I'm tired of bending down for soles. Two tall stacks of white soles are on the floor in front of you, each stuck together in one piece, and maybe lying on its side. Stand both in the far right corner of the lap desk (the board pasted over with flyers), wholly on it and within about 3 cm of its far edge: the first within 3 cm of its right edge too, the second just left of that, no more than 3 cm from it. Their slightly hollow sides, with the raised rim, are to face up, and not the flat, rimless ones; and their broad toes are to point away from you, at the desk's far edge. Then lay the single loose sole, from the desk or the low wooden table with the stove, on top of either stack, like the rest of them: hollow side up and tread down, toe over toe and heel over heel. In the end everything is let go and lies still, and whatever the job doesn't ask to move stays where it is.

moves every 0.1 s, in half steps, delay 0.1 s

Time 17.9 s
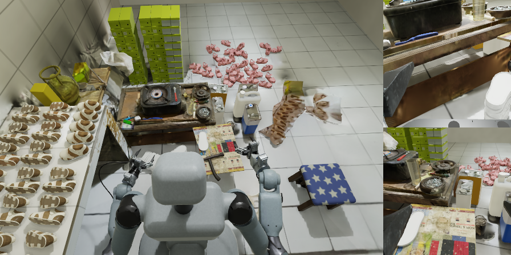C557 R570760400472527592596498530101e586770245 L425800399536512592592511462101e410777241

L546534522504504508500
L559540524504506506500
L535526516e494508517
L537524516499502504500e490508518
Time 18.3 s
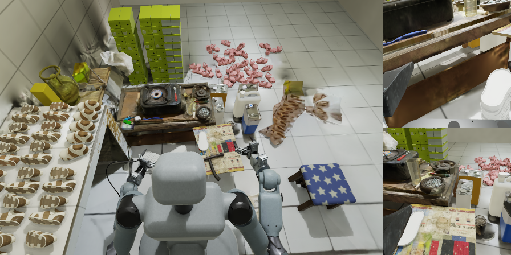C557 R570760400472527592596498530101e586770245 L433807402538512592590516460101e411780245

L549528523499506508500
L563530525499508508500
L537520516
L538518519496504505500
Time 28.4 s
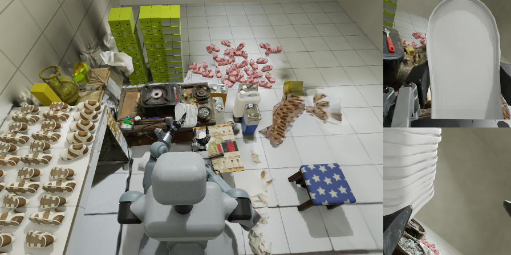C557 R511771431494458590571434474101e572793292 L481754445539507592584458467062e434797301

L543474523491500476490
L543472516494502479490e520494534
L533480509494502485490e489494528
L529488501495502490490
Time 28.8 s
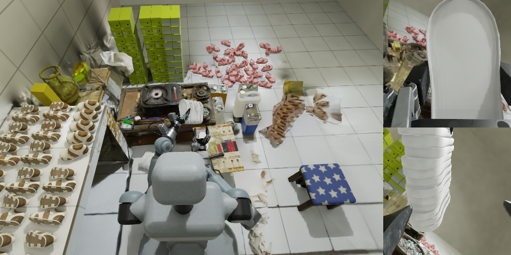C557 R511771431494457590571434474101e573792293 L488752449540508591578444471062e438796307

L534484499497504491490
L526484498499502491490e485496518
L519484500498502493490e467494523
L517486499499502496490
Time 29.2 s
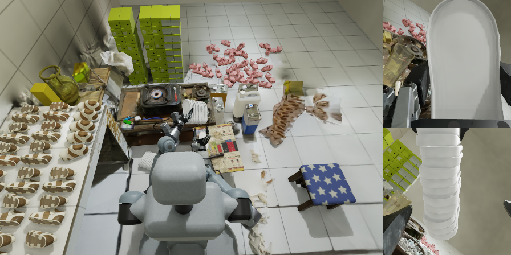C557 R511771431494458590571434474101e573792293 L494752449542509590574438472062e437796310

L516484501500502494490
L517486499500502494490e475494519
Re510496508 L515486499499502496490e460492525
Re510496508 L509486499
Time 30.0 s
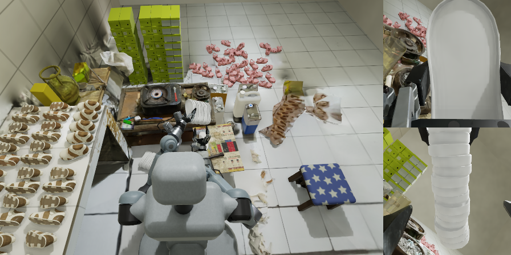C557 R511771431494457590570434474101e574792294 L498752449543511589571435473062e431794315

L498486499
L500486500
L500490500
L500492500
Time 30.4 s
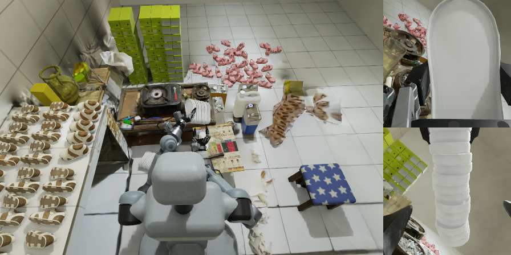C557 R511772431494458590571434474101e574792294 L498751449543510590571435473062e430794315

L501496498
hold
hold
hold
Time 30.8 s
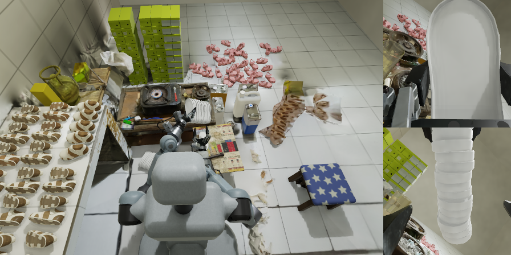C557 R511771431494458590571434474101e574792295 L498750449544509589571435472062e430794315

hold
R499490527
R497480552501500504500
R499480542
R497486533
R499490535
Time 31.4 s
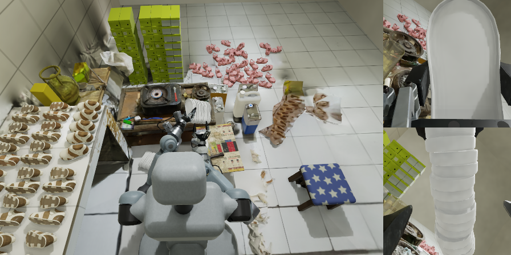C557 R511769438495457590572435473101e572792300 L498750449544509589571435472062e430794315

R500484532499500502500
R500488525
R499492523
R499492521e504494525
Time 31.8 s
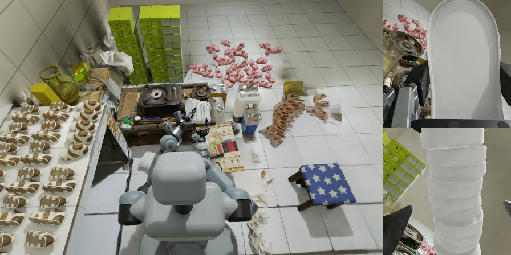C557 R511766444495458590572436474101e571792304 L498750449544510589571435472062e430794315

R497494514e508494522
R497494509
R498496512
R497494514
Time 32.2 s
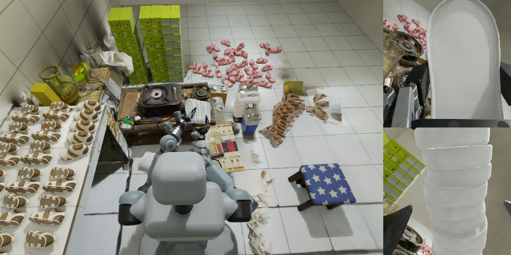C557 R510765447495458590572436474101e571791308 L498750449544510589571435472062e430794315

R497494514
R499496510
R501498504499500502460
R499500502499498502460e504496506
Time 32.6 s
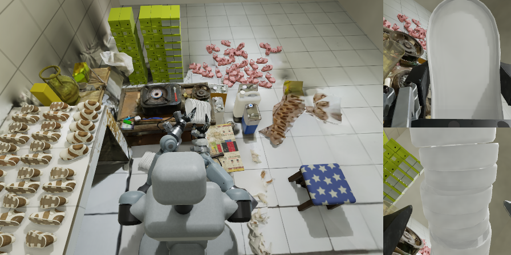C557 R510764449495458590572436474096e571791310 L498750449544510589571435472062e430794315

R497500501500498500460e506496506
R498498499502500501460
R498498499502500501460
R498498499500500500460
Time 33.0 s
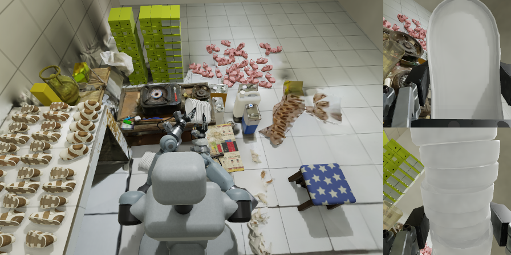C557 R510764449495458590573436474056e571791310 L498750449544509590571435472062e430794315

R500498500500500500460
R500498500500500500460
hold
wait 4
L500502500499500497530
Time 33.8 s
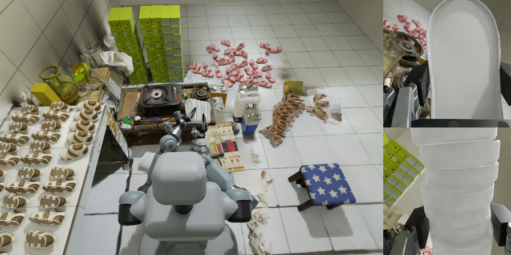C557 R510764449495458590572436474055e571791310 L498750449544509590571435472062e430794315

L500500500499500497530
L500502500500500500526
L499506502499498502510
L499506502
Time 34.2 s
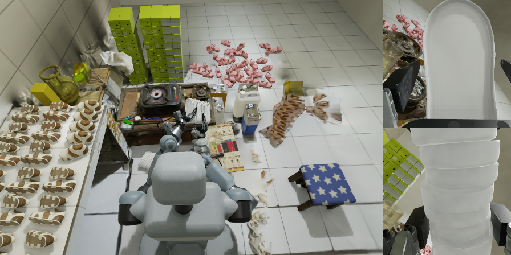C557 R510765449495458591572436474055e571791310 L498749449543509590571435472091e430794315

L500504500
hold
hold
L487500475
L473496447
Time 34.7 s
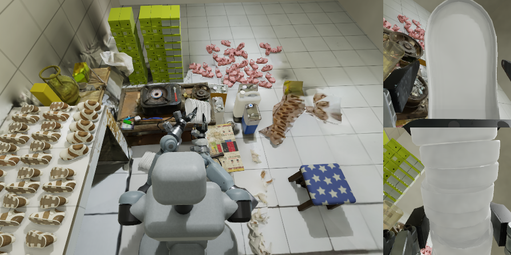C557 R510764449495458591572436474055e571791310 L498750447543510590571435473091e428794314

L471492448e438498471
R525514494494496511490 L472490446e424494475
R552530490487494521490 L472492440
R554532491486496516490 L478492444
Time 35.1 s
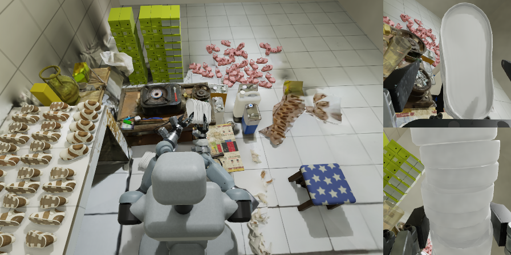C557 R513766449496460592576440478055e573791308 L492749438543510590571435473091e420794308

R546524490489494515490 L470514458497498497500e444492458
R548526489487492519490 L461538464494494494500e440490446
R554528491485494518490 L460548468495494496500
R550526489486494516490 L466552470494494494500
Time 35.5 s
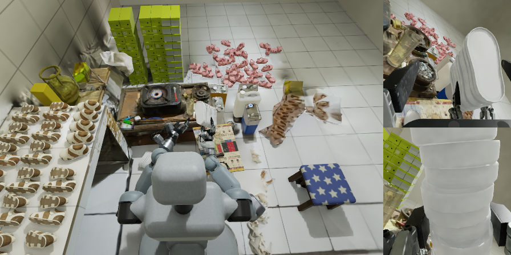C557 R526774447496471596585450488055e580789300 L485755428541511591569431477091e410793296

R548524489487494519490 L459556478494492494500
R550528489487494519490 L461560478492492493500
R530516493492496510490 L475540487495494496500
R530514493492496510490 L477540488495496496500
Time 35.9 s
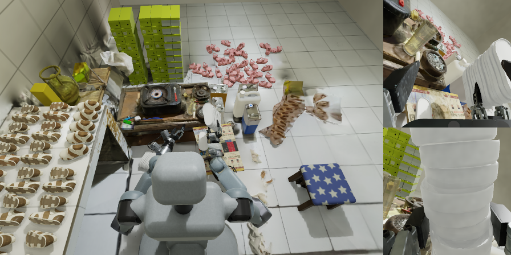C557 R534778445496478597591459494055e585787295 L479764425537513592567427483091e407792285

R537522491488494517490 L467552485494494494500
R552528488486494516490 L458568482492492493500
R532514492492496510490 L473544487493494496500
R532514494494496511490 L473544487492494497500e504494463
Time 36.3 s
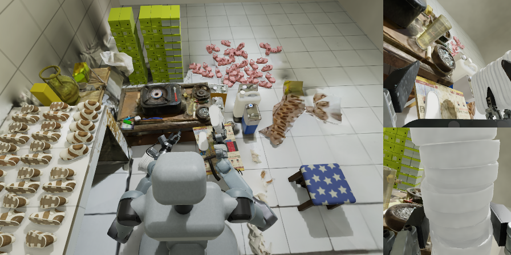C557 R542783444495485599595468500055e591784290 L473774422534515593564424489091e406790276

R537522491490494518490 L467550485494494494500
R554530491486494516490 L460564480492492493500
R532514492492496510490 L472544489495494496500
R532514492492496510490e509490480 L475542487495494496506
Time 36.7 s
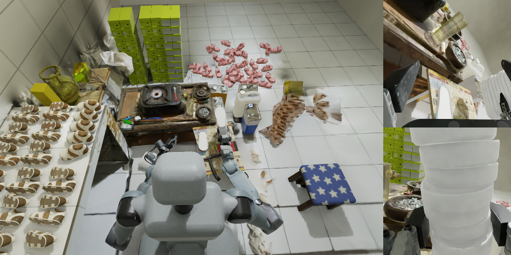C557 R551788442493492599598479505055e596780286 L466784419530518594561421496091e406788267

R537522491488494517490e515486475 L465552484494494494506
R554528491487496519490 L460568480489492494500
R534514494494496511490 L472544489492494497500e507494473
R527524501493496508490 L475540487495496496500
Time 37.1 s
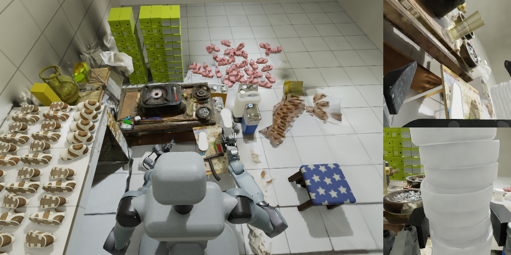C557 R558792441490498600599490510055e598777283 L461793416527521594557418502096e406786261

R528534505490494511490 L465550484494494494500
R542540508489496513490 L458568480492492493500
R528526503495498509490 L475542487495494496500
R512526515 L473544487493494496500
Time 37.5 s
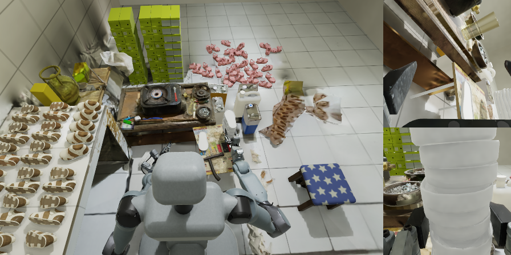C557 R564798442487503599599499513055e600776283 L455802413525523594553416507096e407785256

R498532525 L467550485494492494500
R496540532 L458566480491492495500
R497526520 L475544485493496496500
R500510506 L471542486495494496500e509496484
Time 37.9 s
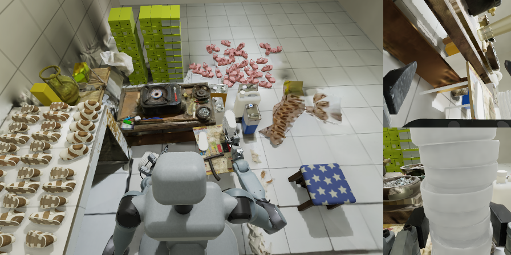C557 R564804446487503599599499513055e598778286 L449812410522527594549414513096e408783252

L465550484494492494500
L458568480490492492500
L473542487495496496500
L473542487495494496500
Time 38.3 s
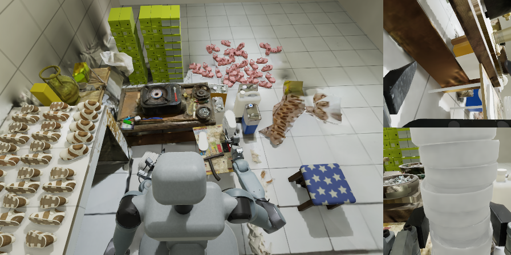C557 R564805447487504599599500513055e597779287 L443821407519530594545413519096e409782249

L468550483494492494500
L460566480492492493500
L473544487495494496500
L473544487492494497500
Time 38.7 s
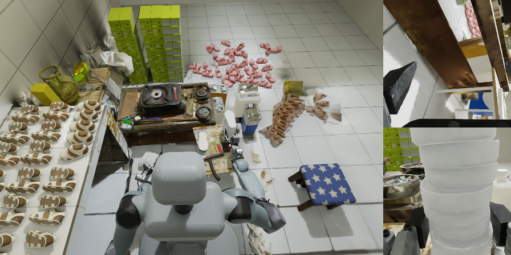C557 R564805447487503599599500513055e597779287 L437831404516533593540412524096e410781248

L468550483494494494500
L459562478492492493500
L473546485493494496500
L475542487495496496505
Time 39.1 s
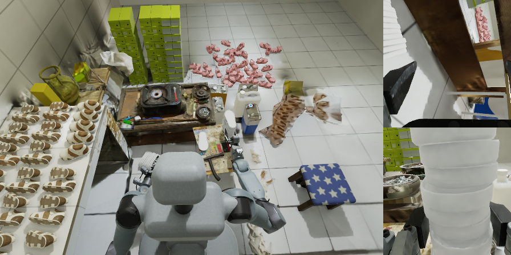C557 R564805447487503599599500513055e597779287 L431841401513537592535411530096e410781247

L467550485494494494505e492498504
L458564480492492493500
L475540487495496496500
L473540487495494496500
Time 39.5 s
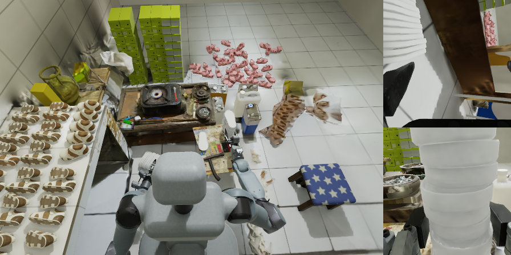C557 R564805447487503599599500513055e597779287 L425851397511540591529411535100e410781247

L466548487494494494500
L460564480492492493500
L472540489494494498500
L474542489495494496500
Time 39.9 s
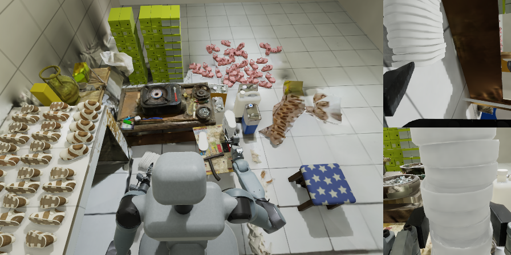C557 R564805447487503599599500513055e597779287 L419860394509543590524412540100e411782248

L469550492494494494500
L462560487492494493500e492508518
L473540491495496496500
L483532507
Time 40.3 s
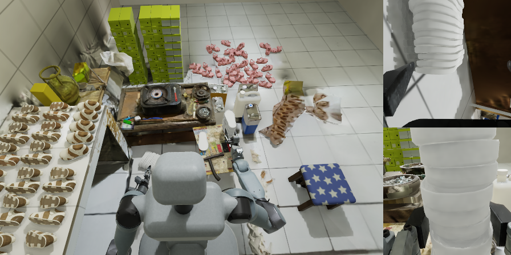C557 R564805447487503599599500513055e597779287 L414869392507547588518413545100e411784251

L493526521498498499500
L494522523
L499520516
L498518512499500497500
